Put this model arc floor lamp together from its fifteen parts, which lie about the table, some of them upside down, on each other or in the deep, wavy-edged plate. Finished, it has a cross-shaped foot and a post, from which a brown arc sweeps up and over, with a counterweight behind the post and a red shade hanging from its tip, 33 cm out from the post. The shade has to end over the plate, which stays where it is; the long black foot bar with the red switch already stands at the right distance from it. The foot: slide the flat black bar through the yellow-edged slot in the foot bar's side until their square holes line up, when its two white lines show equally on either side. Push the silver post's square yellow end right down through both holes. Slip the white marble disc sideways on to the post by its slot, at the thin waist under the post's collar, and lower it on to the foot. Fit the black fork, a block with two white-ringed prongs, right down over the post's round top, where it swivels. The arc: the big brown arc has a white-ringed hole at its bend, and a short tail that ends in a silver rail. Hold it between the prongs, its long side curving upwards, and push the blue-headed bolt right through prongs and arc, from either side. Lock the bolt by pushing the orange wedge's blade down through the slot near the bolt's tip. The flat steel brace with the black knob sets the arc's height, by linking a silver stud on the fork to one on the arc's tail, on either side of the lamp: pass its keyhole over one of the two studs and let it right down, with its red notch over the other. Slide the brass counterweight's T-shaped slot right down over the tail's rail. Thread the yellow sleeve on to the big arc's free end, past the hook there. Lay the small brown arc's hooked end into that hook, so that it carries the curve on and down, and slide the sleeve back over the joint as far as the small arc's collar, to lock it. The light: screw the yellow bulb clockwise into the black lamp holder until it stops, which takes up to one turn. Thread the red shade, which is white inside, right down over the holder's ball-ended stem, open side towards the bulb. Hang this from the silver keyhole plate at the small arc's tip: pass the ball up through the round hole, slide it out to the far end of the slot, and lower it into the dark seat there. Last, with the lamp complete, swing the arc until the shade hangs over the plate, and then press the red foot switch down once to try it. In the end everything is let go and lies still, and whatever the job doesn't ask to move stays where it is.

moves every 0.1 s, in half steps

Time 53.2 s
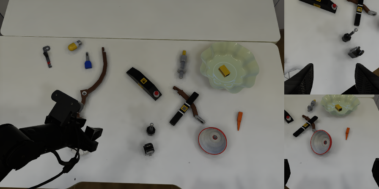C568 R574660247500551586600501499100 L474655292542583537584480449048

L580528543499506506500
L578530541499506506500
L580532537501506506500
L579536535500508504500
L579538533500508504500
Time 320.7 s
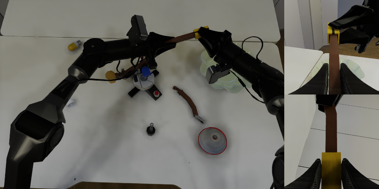C568 R545647359431509572484401496022 L528652355597510523523502403012

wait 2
R494500499
R486502497
R480502496
R475504494
R475504494
R475504494
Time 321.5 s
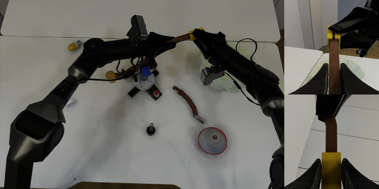C568 R541647358432509572484401497022 L528652355597510523523502403012

R486502497
R486502497
R486502497
R486502497
R484502495
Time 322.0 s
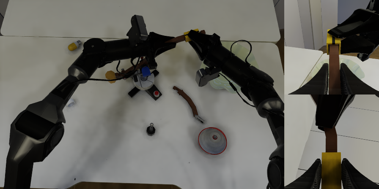C568 R538648358432509572483401496022 L528652355597510523523502403012

R484502495
R486502495
R490500497
R494500499
hold
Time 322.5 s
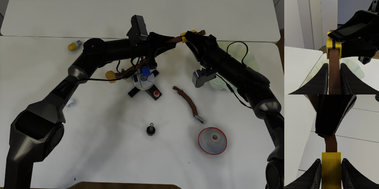C568 R536648357432509573483401497022 L528652355597510523523502403012

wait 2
L500500500500500500532
L498500500500500500532
L498502500500500500523
L495512506496498502505
L493516509
